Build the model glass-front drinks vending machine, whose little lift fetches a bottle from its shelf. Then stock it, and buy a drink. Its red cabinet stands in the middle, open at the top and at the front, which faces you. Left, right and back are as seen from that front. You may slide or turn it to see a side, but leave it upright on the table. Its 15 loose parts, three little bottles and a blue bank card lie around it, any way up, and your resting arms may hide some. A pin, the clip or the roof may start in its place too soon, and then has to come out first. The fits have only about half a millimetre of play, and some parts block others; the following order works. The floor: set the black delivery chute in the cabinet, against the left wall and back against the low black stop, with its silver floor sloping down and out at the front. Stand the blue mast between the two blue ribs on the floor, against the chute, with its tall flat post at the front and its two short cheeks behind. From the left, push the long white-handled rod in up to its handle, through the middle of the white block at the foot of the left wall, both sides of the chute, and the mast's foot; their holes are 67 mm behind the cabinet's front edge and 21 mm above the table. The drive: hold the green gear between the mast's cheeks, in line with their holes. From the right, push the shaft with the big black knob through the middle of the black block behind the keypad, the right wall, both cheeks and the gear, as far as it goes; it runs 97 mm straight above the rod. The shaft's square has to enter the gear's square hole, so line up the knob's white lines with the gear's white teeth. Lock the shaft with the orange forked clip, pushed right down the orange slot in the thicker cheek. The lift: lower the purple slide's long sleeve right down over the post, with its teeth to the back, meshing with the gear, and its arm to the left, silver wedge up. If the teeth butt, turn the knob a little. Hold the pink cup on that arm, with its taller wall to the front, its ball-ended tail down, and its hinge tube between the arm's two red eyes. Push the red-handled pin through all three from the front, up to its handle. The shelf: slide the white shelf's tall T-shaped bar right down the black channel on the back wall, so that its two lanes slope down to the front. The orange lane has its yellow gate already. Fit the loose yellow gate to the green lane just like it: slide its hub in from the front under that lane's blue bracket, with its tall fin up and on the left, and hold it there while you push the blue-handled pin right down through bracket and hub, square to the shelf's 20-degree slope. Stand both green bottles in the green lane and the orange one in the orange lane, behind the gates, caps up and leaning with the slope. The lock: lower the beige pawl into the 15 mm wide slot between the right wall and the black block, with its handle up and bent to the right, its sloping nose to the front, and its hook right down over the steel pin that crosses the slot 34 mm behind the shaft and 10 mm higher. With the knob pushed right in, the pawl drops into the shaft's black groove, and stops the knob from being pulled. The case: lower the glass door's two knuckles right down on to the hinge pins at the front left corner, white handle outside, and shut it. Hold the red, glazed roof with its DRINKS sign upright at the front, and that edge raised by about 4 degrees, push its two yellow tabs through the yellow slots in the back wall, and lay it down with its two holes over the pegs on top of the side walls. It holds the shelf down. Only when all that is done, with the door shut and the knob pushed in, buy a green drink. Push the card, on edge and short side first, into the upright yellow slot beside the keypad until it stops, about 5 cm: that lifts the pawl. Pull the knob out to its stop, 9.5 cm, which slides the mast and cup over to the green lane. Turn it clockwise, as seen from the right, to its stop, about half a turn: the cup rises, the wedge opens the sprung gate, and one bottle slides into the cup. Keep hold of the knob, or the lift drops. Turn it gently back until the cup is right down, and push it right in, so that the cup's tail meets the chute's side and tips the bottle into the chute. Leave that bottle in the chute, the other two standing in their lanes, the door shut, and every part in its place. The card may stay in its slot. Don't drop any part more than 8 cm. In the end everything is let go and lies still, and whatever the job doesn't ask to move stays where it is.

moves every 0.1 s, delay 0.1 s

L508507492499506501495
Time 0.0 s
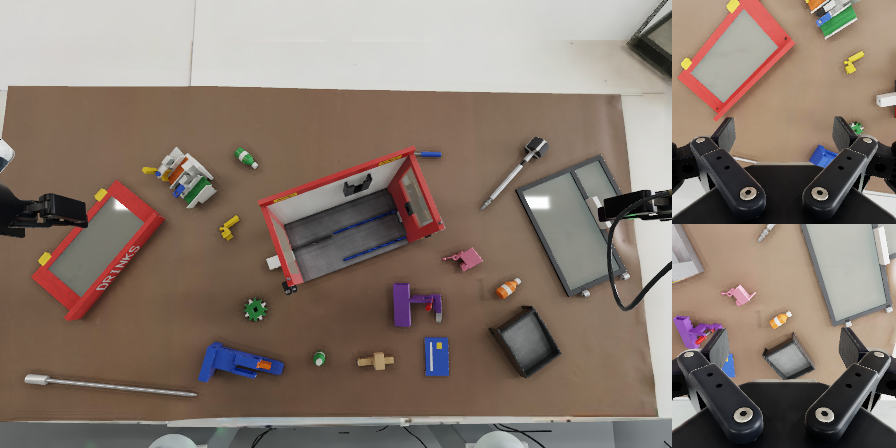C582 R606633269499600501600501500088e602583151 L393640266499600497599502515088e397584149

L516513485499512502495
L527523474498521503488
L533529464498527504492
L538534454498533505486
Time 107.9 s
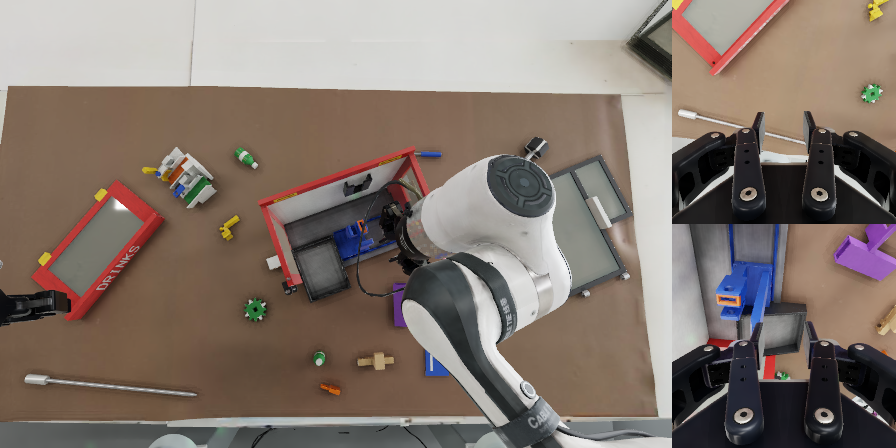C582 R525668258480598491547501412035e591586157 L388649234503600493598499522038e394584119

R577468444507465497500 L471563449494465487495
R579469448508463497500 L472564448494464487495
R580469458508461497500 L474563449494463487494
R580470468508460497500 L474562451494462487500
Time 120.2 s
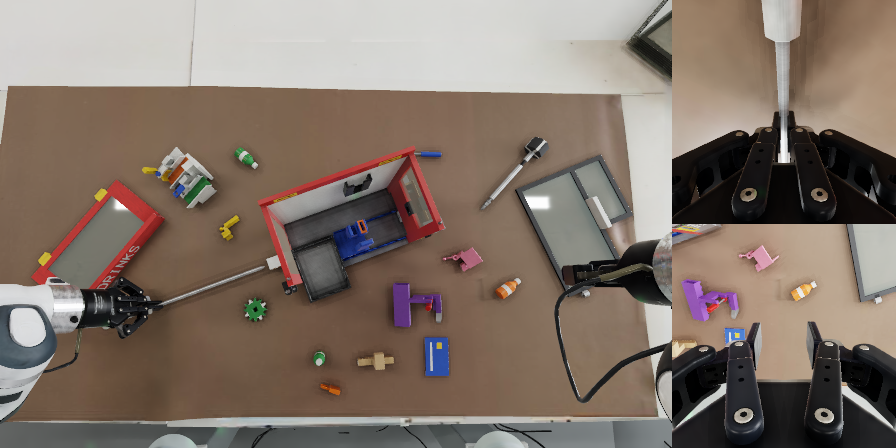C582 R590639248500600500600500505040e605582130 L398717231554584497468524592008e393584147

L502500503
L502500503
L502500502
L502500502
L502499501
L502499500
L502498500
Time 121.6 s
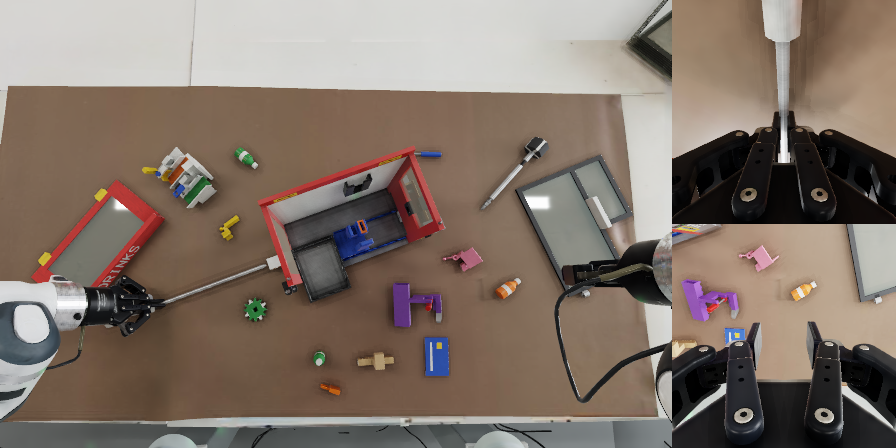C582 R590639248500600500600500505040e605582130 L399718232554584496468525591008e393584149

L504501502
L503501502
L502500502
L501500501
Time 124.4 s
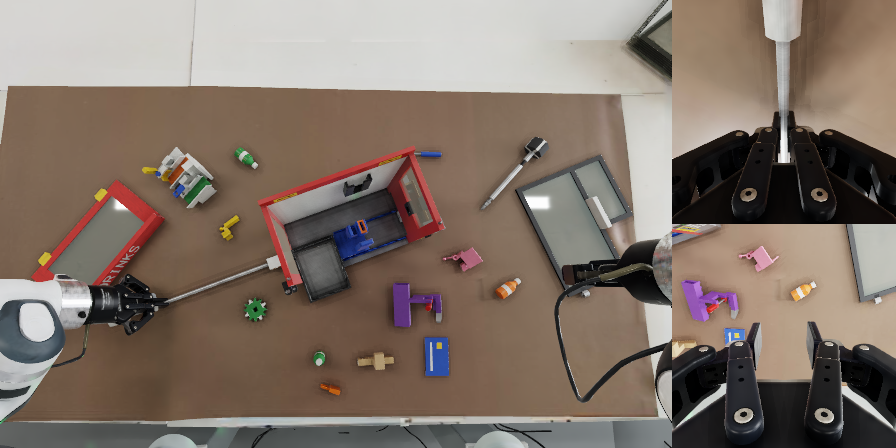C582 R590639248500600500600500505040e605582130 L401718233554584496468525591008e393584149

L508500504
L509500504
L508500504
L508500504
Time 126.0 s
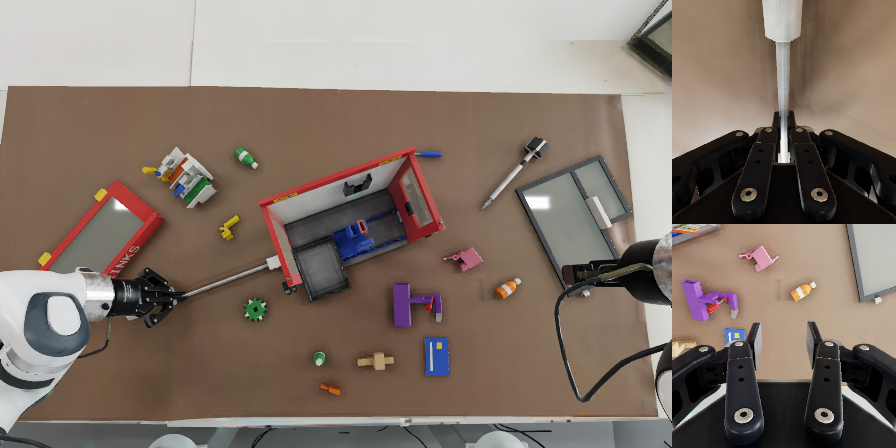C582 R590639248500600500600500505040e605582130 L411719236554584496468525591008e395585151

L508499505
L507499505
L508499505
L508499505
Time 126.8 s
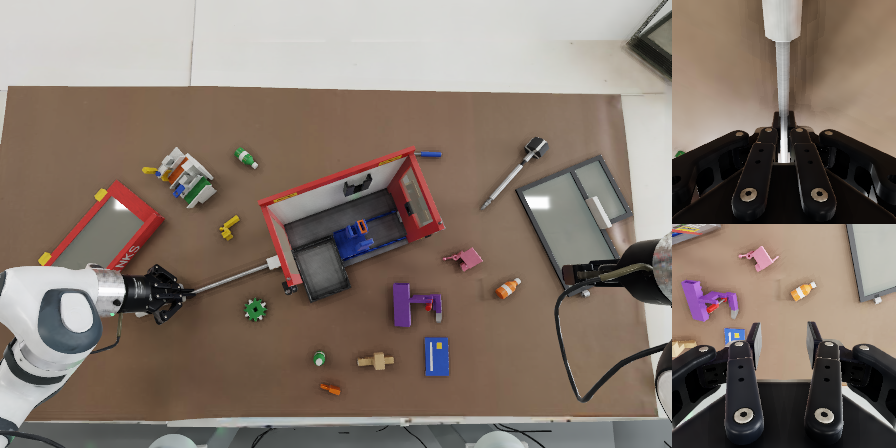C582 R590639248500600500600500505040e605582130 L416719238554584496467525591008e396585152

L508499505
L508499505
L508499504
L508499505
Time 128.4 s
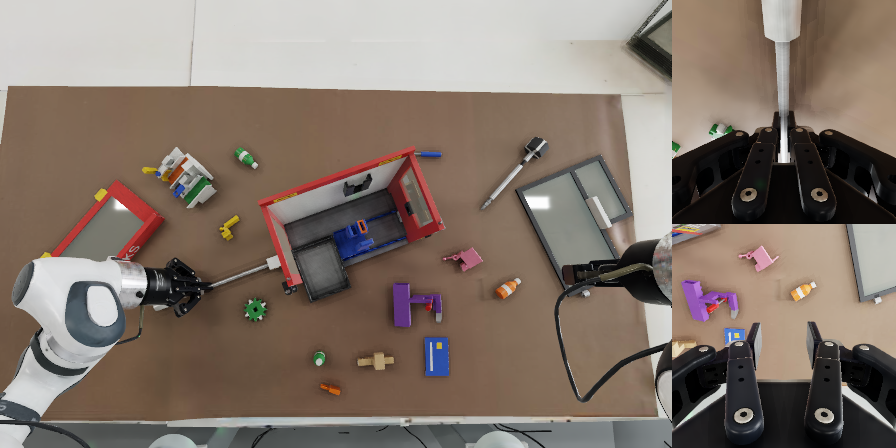C582 R590639248500600500600500505040e605582130 L426719241554584496467526591008e398585154

L508499505
L508499505
L508499505
L509499505
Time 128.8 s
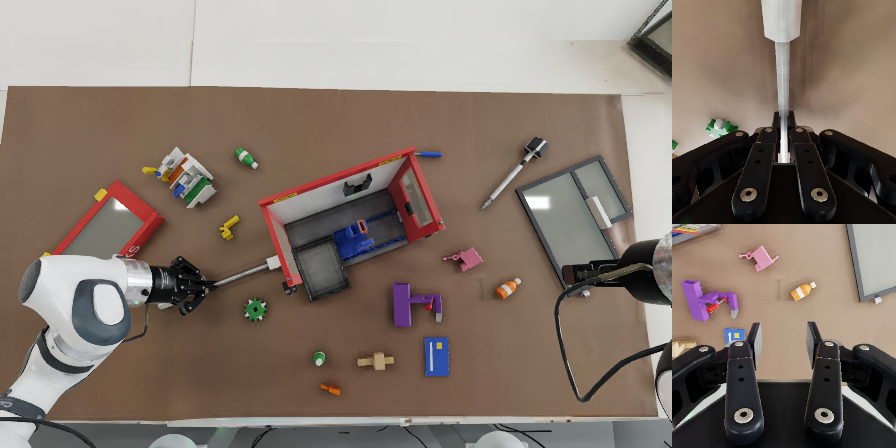C582 R590639248500600500600500505040e605582130 L428719242554584496467526591008e398586155

L508499505
L508499505
L508499505
L508499505
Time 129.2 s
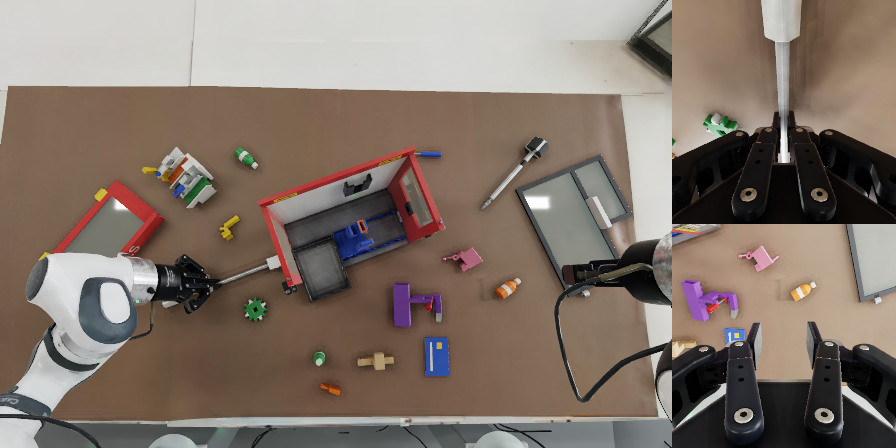C582 R590639248500600500600500505040e605582130 L431719243554584496467526591008e399586156

L508499505
L509499505
L508499505
L509499505
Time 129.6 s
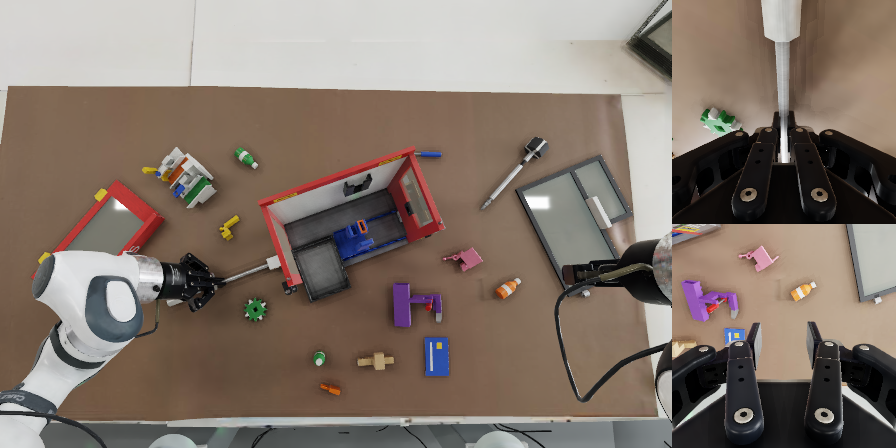C582 R590639248500600500600500505040e605582130 L433719244554584496467526591008e400586156

L509499505
L508499505
L508499505
L509499505
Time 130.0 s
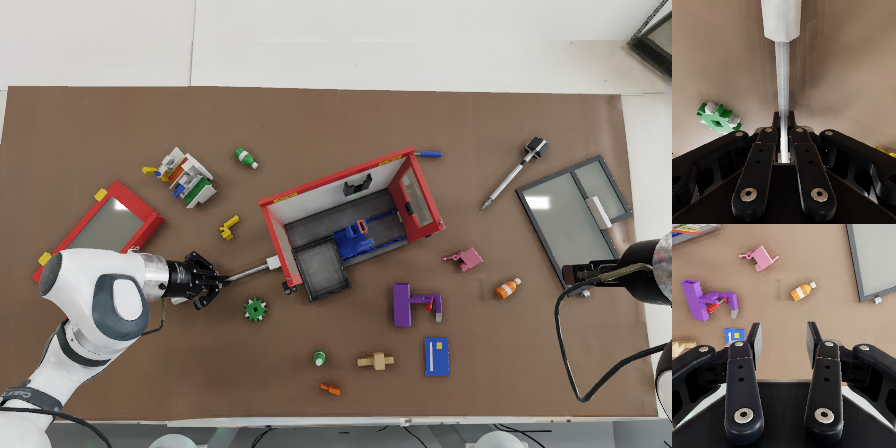C582 R590639248500600500600500505040e605582130 L436719245554584496467526591008e400586157

L509499505
L509499505
L509499505
L509499505
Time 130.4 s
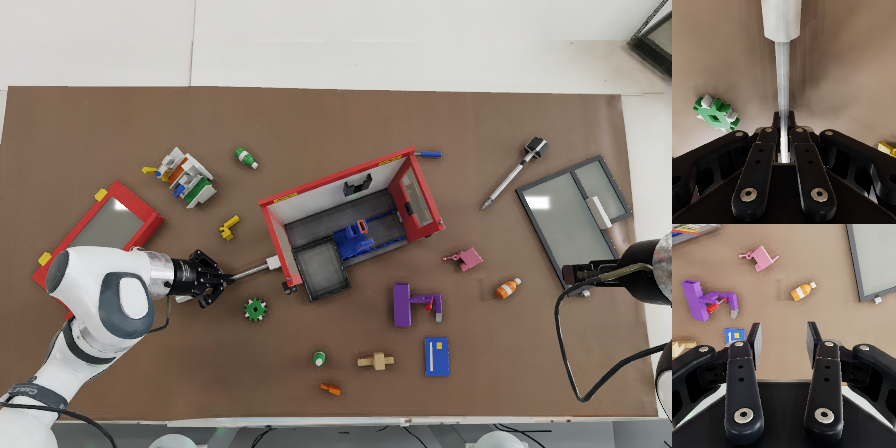C582 R590639248500600500600500505040e605582130 L438719246554584496467525591008e401587158

L509499505
L510498505
L509498505
L507498504
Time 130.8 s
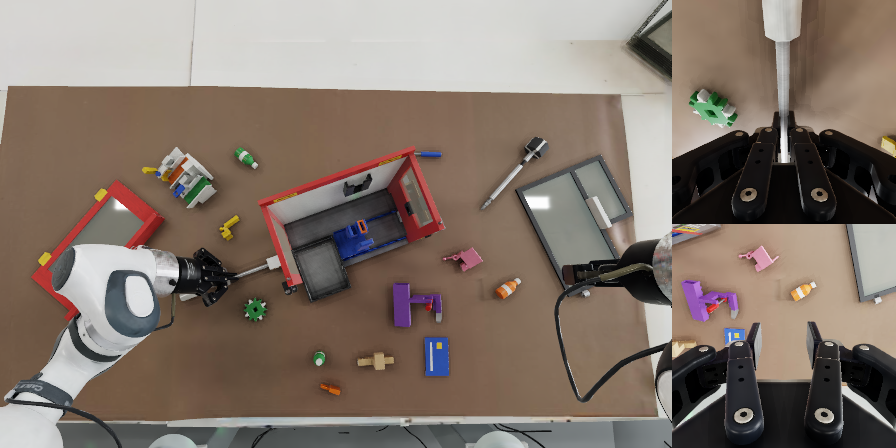C582 R590639248500600500600500505040e605582130 L440719247554584496467525591008e401587159

L505498503
L503498502
L502498502
L501498501
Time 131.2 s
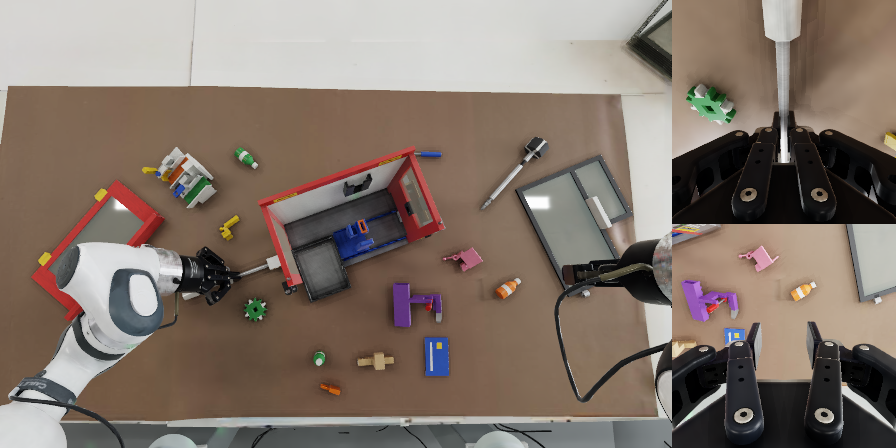C582 R590639248500600500600500505040e605582130 L441719247554584496467525591008e401587159

L501498501
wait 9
L500499501500500500514
L500499501500500500514
L500499501500500500514
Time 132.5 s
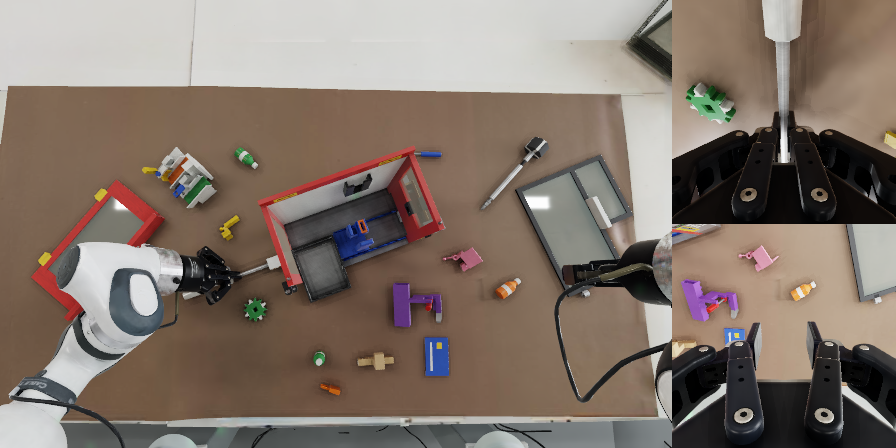C582 R590639248500600500600500505040e605582130 L442718248554584496467525591013e401587159

L500500499499501500505
L498503496
L498504495
L497504495
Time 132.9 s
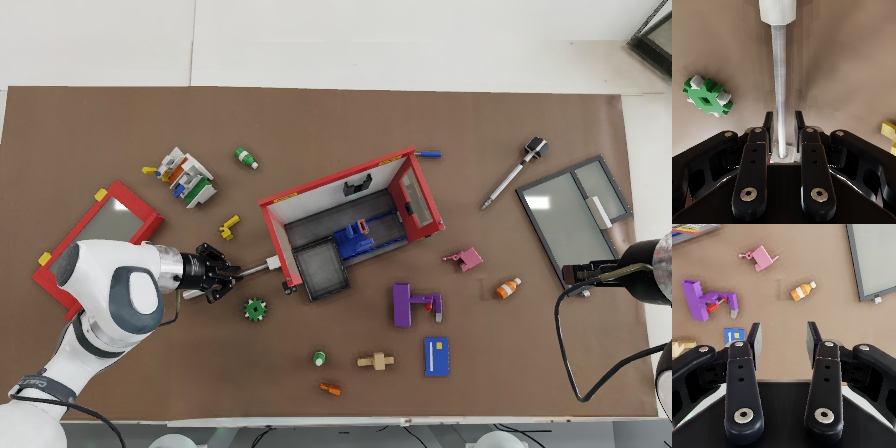C582 R590639248500600500600500505040e605582130 L443717249554584496468525591022e402587159

L497504495
L497504495
L497504495
L497504495
L496504496
L496504496
L496504497
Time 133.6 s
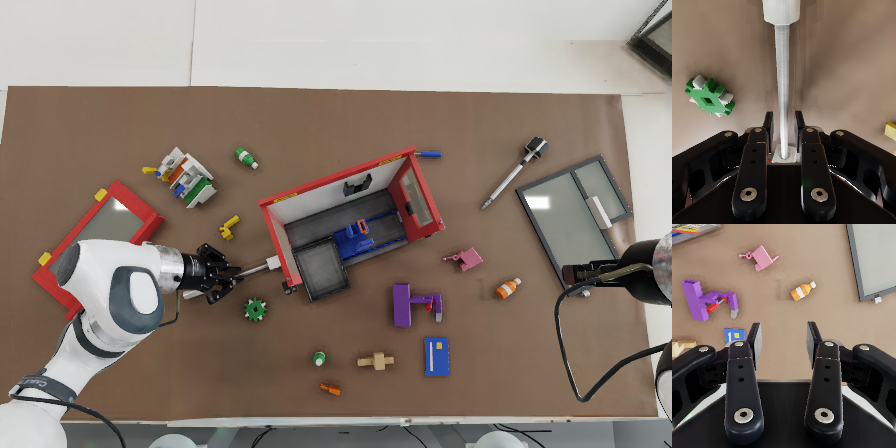C582 R590639248500600500600500505040e605582130 L443717248554584496468526591022e402587160

L496503497
L496502498
L496502498
L496502498
L496502498
L496502498
L496502498
L496502498
L496502498
L496501498
L497501498
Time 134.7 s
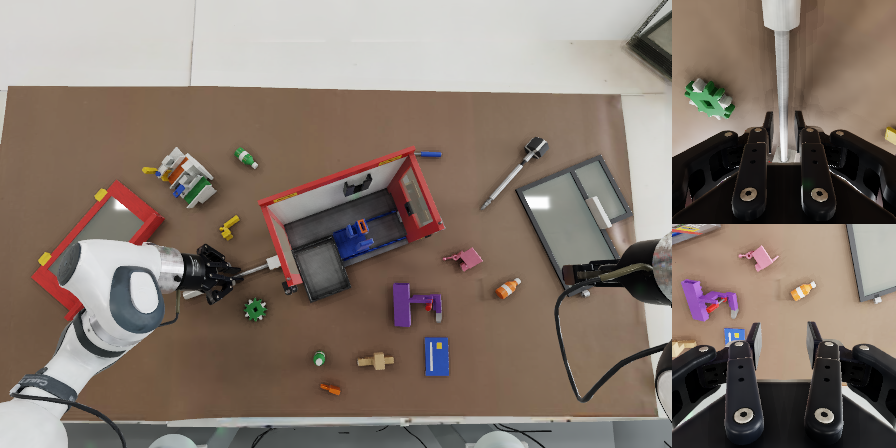C582 R590639248500600500600500505040e605582130 L442718248554584495468526591022e402587160

L498500498
L499500498
L499500498
L499500498
L499500498
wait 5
L493484498
L488470495
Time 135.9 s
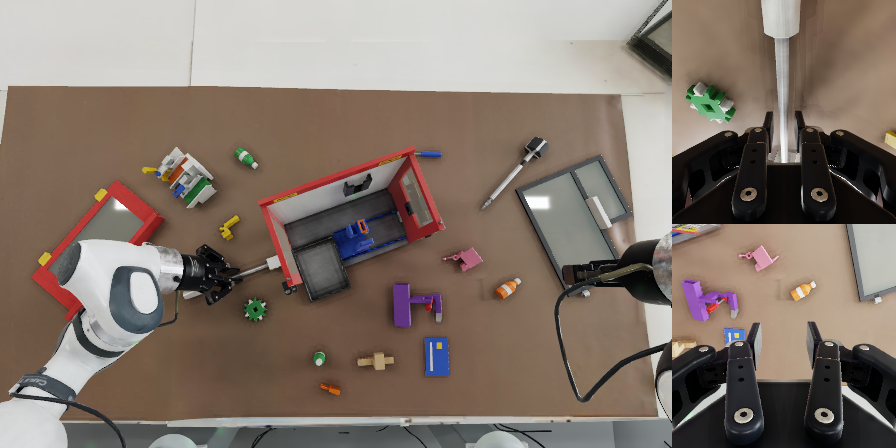C582 R590639248500600500600500505040e605582130 L442719248554584494468526591022e401587160

L475469491500499500495
L465471487501499499495
L471480488501499499495
L468489484501499499495
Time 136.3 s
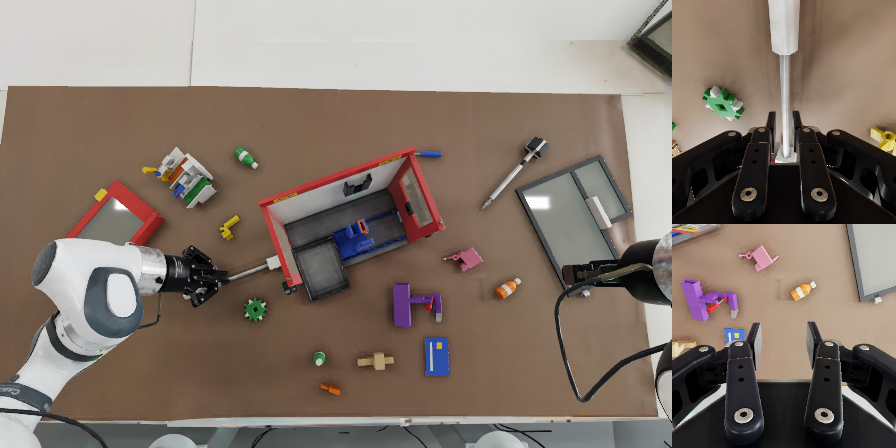C582 R590639248500600500600500505040e605582130 L434713246553584494468527591017e400586155

L467494482502500499495
L472496484502501499495
L467496483503502499495
L464495482503502499495
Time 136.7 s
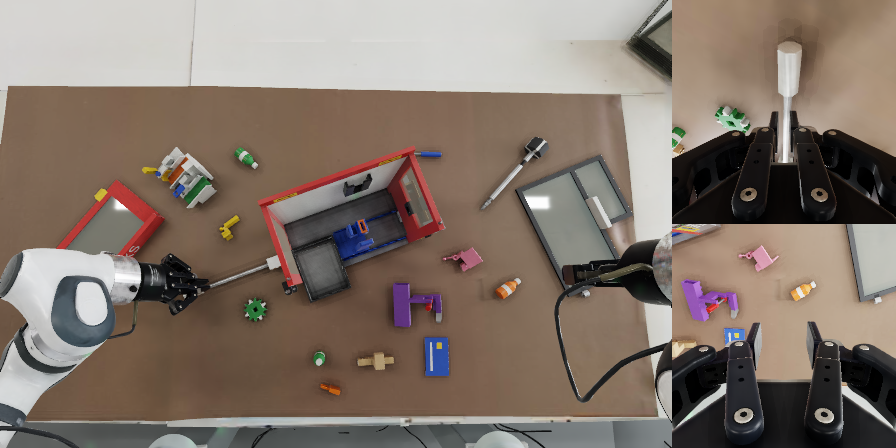C582 R590639248500600500600500505040e605582130 L424712242553584493466528590012e397585151

L470494485503502499495
L467494484503502499495
L465494483503502499495
L471494486503502499500
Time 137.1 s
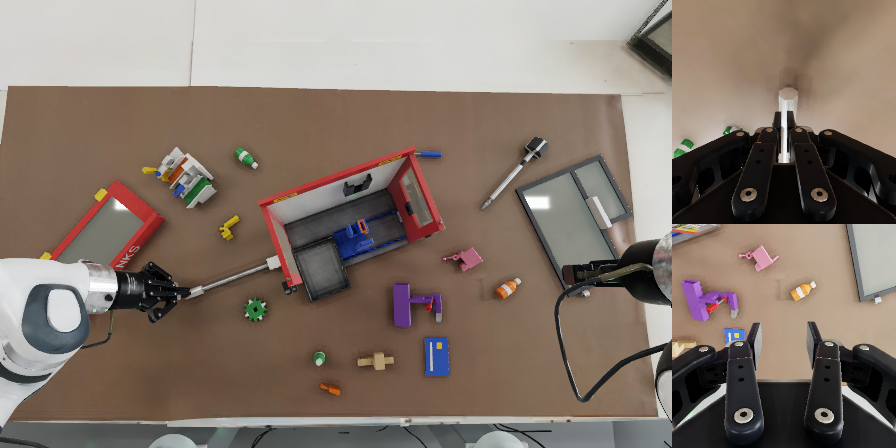C582 R590639248500600500600500505040e605582130 L414713238553584493466529590005e396584149

L471500486504502499500
L474504487504502499500
L480505489504502499500
L489509493503502499490
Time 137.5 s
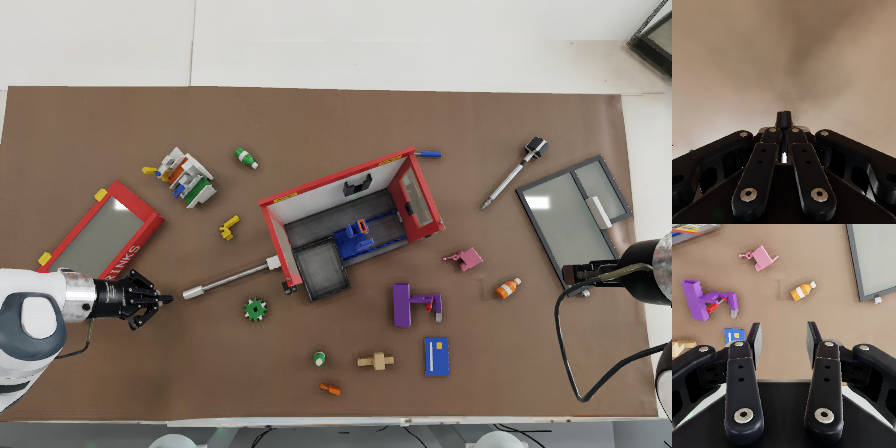C582 R590639248500600500600500505040e605582130 L404714234553584493466528590003e394584148

L497512498503502499497
L502515501503502500497
L506513505503502500500
L508512509503501500500
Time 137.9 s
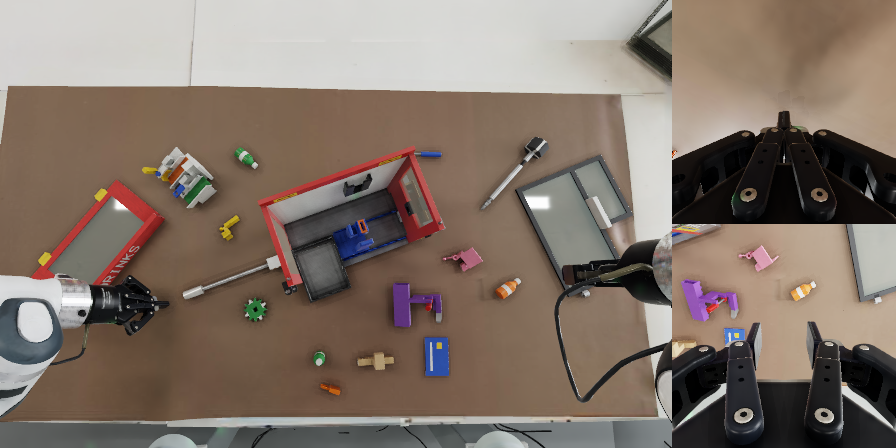C582 R590639248500600500600500505040e605582130 L402716232554584493467529590000e394584148

L511509511504501500500
L513507512504501500500
L514505513504501499500
L515504514504500499500
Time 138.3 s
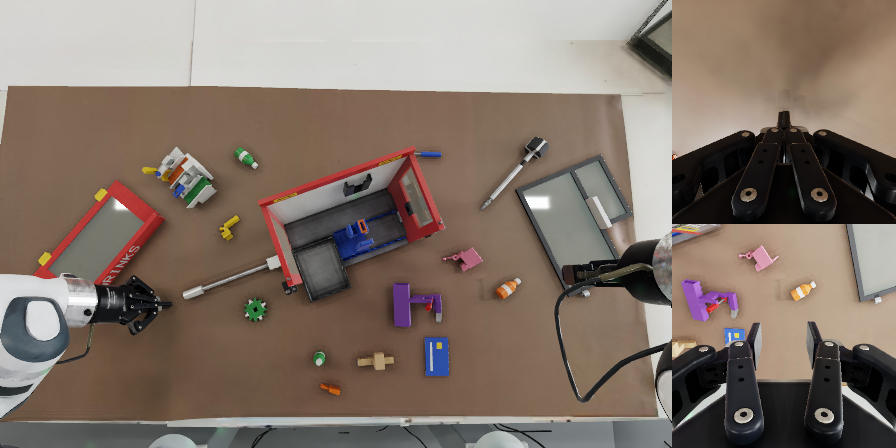C582 R590639248500600500600500505040e605582130 L404718231553584492468529590000e394584149

L514504514504499499500
L511505514504499499500
L509505513503499499500
L507505512503499499500
